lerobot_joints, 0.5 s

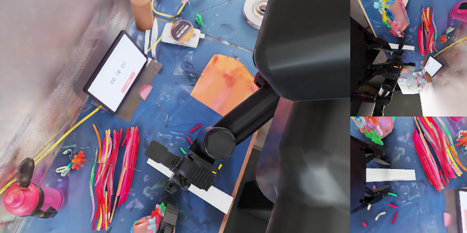R joints -1 -2 61 -86 -72 19 -77, 181 96 7, 18 -2 -98, -14 -99 -1, 76. L joints 61 51 44 -134 109 67 4, 151 215 251, 11 -71 -70, -3 -71 71, 41. Camera 147 188 949, 12 -27 -96, -92 -40 0
{"right_j1.pos": -1.2, "right_j2.pos": -1.5, "right_j3.pos": 60.8, "right_j4.pos": -86.4, "right_j5.pos": -72.3, "right_j6.pos": 19.3, "right_j7.pos": -77.0, "right_grip.pos": 74, "left_j1.pos": 61.0, "left_j2.pos": 50.9, "left_j3.pos": 43.8, "left_j4.pos": -133.6, "left_j5.pos": 109.1, "left_j6.pos": 67.4, "left_j7.pos": 3.6, "left_grip.pos": 40}

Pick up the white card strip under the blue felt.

{"right_j1.pos": -2.7, "right_j2.pos": -2.1, "right_j3.pos": 62.6, "right_j4.pos": -86.1, "right_j5.pos": -74.1, "right_j6.pos": 17.9, "right_j7.pos": -77.4, "right_grip.pos": 56, "left_j1.pos": 61.0, "left_j2.pos": 50.9, "left_j3.pos": 43.8, "left_j4.pos": -133.6, "left_j5.pos": 109.1, "left_j6.pos": 67.4, "left_j7.pos": 3.6, "left_grip.pos": 40}
